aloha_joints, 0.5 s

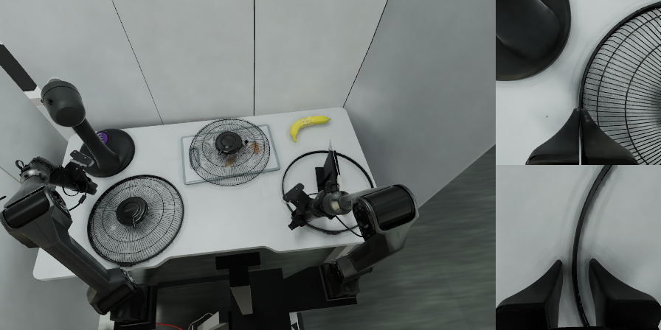R joints 15 91 -18 49 8 -70, 210 -225 15, 25 18 -95, 59 -80 0, 25. L joints 33 113 -75 -23 51 83, 368 466 80, 26 -17 -95, -59 -81 -1, 0. Camera -145 -38 940, 53 -3 -85, -10 -99 -2
[0.581, 1.978, -1.309, -0.395, 0.890, 1.443, 0.00, 0.262, 1.586, -0.316, 0.851, 0.139, -1.226, 0.25]

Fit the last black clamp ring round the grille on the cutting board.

[0.581, 1.978, -1.309, -0.395, 0.890, 1.443, 0.00, 0.266, 1.590, -0.310, 0.858, 0.132, -1.226, 0.23]
